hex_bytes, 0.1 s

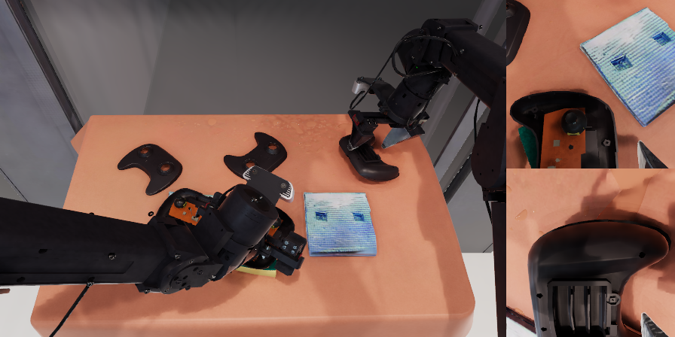R 231 590 522, -33 94 -3, 89 32 32, 81. L 20 565 325, 38 69 62, 85 1 -53, 82. Camera 649, 0 79 62, 100 0 0

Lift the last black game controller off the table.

7F87FF83080080080000780C8017E0800800800000
